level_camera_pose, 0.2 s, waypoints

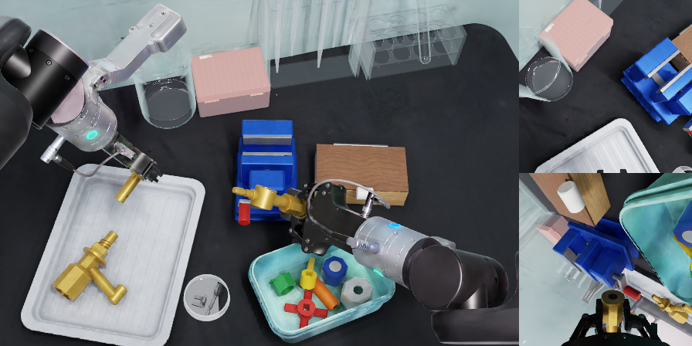R 47 733 408, -56 55 62, -32 55 -77, 23. L -154 739 470, 24 95 22, 78 -5 -62, 20. Camera 852, 0 85 53, 100 0 0
R512683352444555562468555423023 L462685368524595522578495438020

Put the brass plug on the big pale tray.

R512683352444555562468555423010 L457689367519596522578499438005
